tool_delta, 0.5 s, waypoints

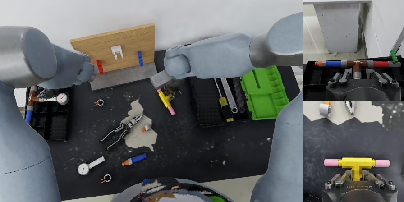R 77 925 352, -3 100 -2, -49 0 87, 24. L -438 831 335, -71 70 0, 0 0 100, 36. Camera 940, 0 94 34, 100 0 0

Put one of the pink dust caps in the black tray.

R517495446496504469476 L500500500500500500501
